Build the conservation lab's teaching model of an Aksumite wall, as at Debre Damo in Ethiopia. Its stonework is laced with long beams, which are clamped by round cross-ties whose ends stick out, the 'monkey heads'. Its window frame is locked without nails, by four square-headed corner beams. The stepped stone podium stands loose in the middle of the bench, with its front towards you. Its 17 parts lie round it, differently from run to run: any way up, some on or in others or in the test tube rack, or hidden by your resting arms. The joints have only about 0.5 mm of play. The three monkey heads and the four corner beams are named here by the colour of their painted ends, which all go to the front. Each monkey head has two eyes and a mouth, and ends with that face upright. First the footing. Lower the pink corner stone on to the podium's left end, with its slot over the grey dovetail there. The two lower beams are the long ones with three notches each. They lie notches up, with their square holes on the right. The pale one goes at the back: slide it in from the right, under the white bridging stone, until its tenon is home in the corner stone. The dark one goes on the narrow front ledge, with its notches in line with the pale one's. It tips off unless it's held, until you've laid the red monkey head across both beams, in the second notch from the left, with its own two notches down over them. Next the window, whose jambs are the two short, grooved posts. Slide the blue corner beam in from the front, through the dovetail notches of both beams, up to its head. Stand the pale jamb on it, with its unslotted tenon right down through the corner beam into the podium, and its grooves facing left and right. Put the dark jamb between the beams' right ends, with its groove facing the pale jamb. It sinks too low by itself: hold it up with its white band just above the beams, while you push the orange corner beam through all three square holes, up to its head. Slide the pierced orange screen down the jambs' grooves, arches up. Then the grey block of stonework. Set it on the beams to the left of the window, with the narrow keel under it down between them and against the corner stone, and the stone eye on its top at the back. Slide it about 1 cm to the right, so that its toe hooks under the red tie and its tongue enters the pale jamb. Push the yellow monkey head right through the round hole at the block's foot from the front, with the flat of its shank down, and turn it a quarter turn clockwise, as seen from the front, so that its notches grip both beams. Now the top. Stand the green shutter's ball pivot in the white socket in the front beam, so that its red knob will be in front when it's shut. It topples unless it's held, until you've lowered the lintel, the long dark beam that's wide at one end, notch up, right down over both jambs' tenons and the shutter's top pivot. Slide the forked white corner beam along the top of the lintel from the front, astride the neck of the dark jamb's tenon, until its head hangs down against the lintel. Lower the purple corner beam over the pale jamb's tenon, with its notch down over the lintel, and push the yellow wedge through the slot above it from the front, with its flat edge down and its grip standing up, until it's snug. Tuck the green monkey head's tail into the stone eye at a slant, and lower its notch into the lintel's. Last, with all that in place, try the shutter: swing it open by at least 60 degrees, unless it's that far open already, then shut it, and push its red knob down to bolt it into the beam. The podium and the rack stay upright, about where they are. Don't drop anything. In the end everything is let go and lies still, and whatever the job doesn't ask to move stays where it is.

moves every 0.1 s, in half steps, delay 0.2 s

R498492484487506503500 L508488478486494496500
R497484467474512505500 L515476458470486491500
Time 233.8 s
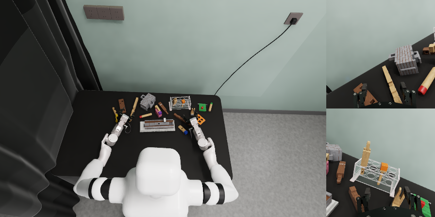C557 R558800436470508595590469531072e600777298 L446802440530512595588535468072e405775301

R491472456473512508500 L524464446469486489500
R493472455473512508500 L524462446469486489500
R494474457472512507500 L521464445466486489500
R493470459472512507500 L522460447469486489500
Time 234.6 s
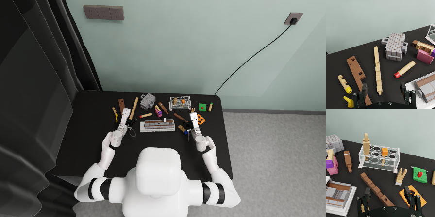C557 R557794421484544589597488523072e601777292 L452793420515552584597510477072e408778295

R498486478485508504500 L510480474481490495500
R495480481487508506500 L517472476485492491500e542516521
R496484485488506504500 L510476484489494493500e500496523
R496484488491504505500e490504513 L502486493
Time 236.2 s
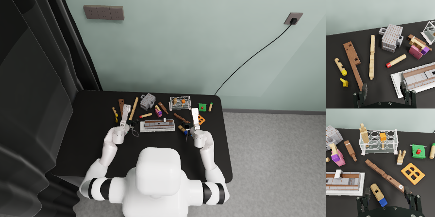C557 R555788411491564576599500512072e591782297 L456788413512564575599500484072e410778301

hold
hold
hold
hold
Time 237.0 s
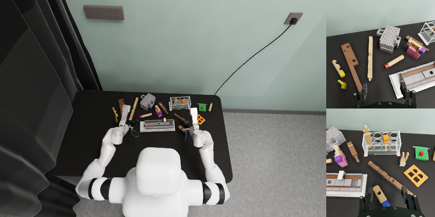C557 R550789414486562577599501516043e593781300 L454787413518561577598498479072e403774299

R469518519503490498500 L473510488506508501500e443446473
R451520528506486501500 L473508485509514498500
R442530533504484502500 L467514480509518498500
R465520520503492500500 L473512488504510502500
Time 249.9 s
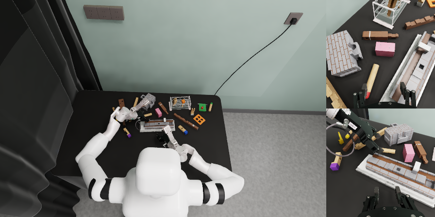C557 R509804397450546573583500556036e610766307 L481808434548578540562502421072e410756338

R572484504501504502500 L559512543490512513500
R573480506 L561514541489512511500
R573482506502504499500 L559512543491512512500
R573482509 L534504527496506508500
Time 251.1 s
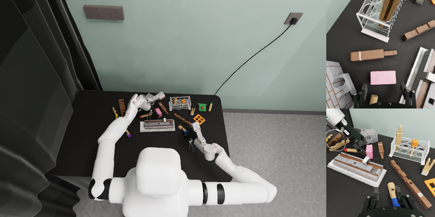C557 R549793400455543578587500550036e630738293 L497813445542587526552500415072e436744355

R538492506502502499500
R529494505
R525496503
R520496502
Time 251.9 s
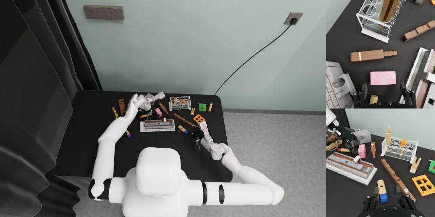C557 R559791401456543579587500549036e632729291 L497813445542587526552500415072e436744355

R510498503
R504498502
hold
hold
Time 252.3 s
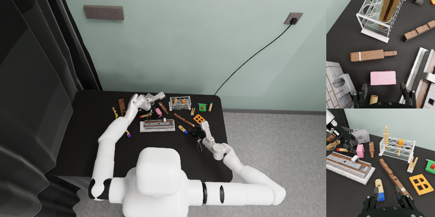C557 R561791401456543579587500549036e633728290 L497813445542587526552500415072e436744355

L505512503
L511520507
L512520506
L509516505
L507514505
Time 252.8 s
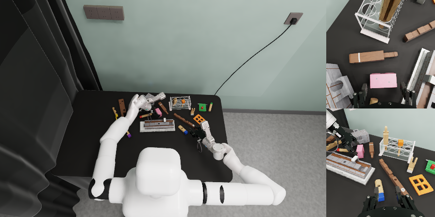C557 R561791401456543579587500549036e633728290 L499816445542587526552500414072e440744356

L507514505
L504508502
L504508502
L505510503
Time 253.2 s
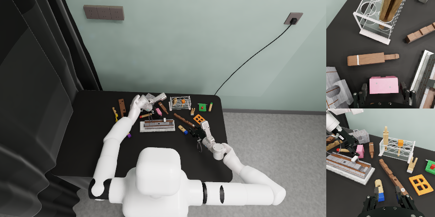C557 R561791401456543579587500549036e633728290 L500818446542587526552500415072e444743356

L507512505
L504506502500502500460
L500502500500502500460
L498500501500500500460
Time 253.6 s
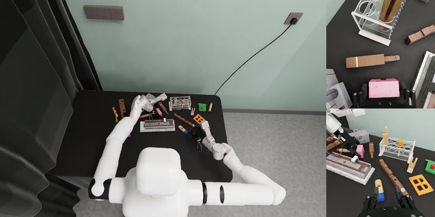C557 R561791401456543579587500549036e633728290 L501820447543587525551500414060e447743356

L500500500500500500460
L500500500500500500460
L500500500500500500460
hold
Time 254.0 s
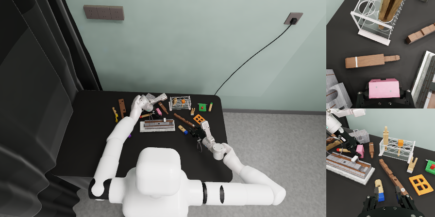C557 R561791401456543579587500549036e633728290 L501820447543587525551500414056e447742356

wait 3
L500480497
L501460494
L485446494504508499490
L469442494507514499490
L448450485508520501490
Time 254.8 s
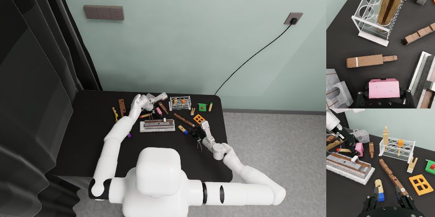C557 R561791401456543579587500549036e633728290 L501815446543587525550500413056e442742356

L442460475507524499490
L445470475506522501490
L448480467504520502490
L451484454501522502490
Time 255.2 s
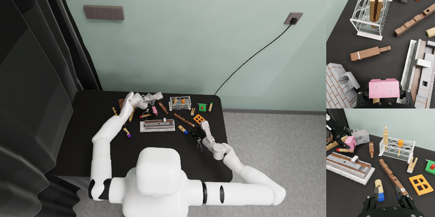C557 R561791401456543579587500549036e633728290 L490806441547586522536504407056e426741354

L449488448498522501490
L451494444497520502490
L455498443496518501490
L461500447496516501490
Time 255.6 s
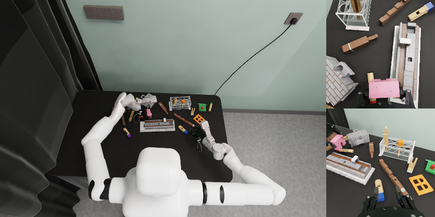C557 R561791401456543579587500549036e633728290 L483803432549586515522504403056e415740351

L473502463496510501490
L481504469497508500490
L484508470497508500490e476486489
L482510471496506501490e477482490
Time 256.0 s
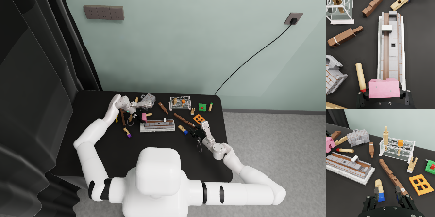C557 R561791401456543579587500549036e633728290 L476802424549587508513502401056e407738347

L484506480
L490502485500504500490
L493502488
L497508492
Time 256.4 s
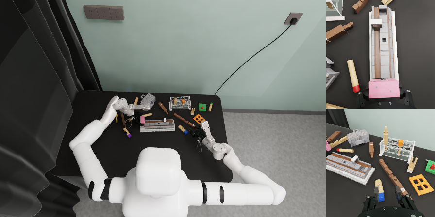C557 R561791401456543579587500549036e633728290 L473804418549587504509500400056e404737345

L499514496
L500518497e501490504
L500518497e502488506
L496508501
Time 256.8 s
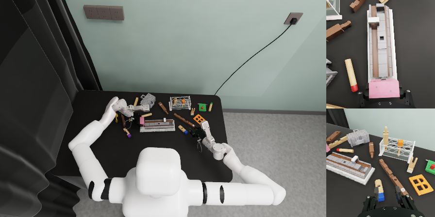C557 R561791401456543579587500549036e633728290 L473806417550587503508499400056e403736345

hold
hold
hold
L500500503499500498509
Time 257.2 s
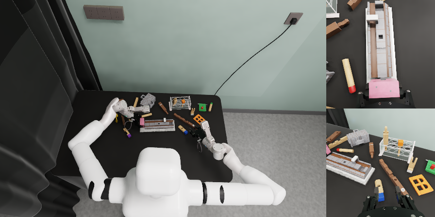C557 R561791401456543579587500549036e633728290 L472807417549587503508499400056e403735345

L500504503
L501506502
L504508499
L502510499
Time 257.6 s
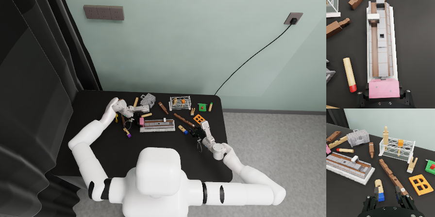C557 R561791401456543579587500549036e633728290 L472808417549587503508499400056e403735345

L502512496
L502512496
L503512498e501492504
L503512498e501490504
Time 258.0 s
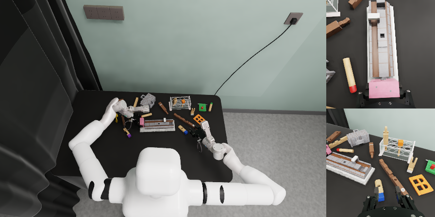C557 R561791401456543579587500549036e633728290 L472809418549587503508499400056e403736345

L500508500
L500508500
L500510500
L500512500
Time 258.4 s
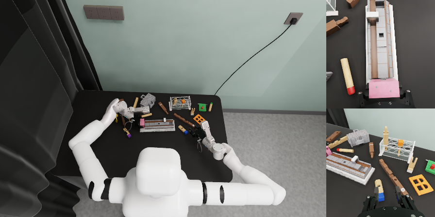C557 R561791401456543579587500549036e633728290 L472811417550587503508499400056e403735346

L500512500
L500510500
L498508501
L498504501
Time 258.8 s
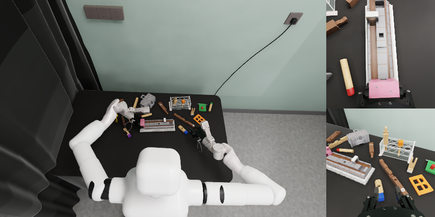C557 R561791401456543579587500549036e633728290 L473812417550587503507499400056e404735346

L497504500
L497504500
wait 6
L500504500
L500510500
L500512500
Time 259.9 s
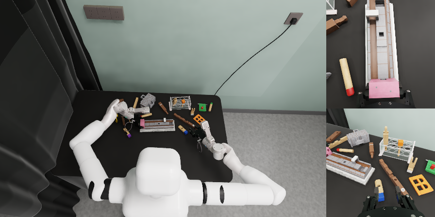C557 R561791401456543579587500549036e633728290 L473812417550587503507499400056e404736346

L502512499
L502514499
L502516499
L502510499
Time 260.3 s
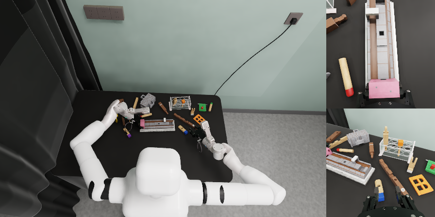C557 R561791401456543579587500549036e633728290 L473815417550587503508499400056e405736346

L502504499
hold
hold
L502502499
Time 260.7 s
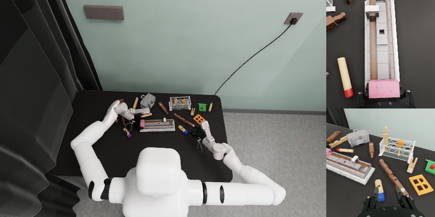C557 R561791401456543579587500549036e633728290 L473816418550587503508499400056e405737346

L502504499
L500504500
L500506500
hold
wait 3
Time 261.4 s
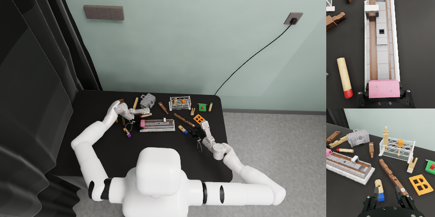C557 R561791401456543579587500549036e633728290 L473816418550587503507499400056e405737346

L499502498500500500514
L499502498500500500510
L500500500500500500506
hold
hold
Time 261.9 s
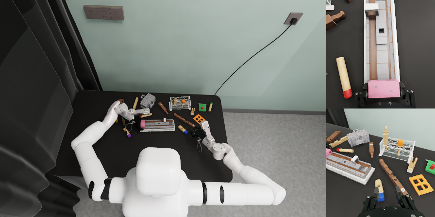C557 R561791401456543579587500549036e633728290 L473817417550587503508499400066e405737346

hold
L494488499
L489476499
L483470501
L484468502
L486468501
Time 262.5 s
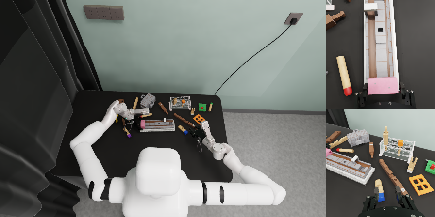C557 R561791401456543579587500549036e633728290 L471815417549587503507499400066e404736346

L487468503
L492478503
L497490502
L500496500
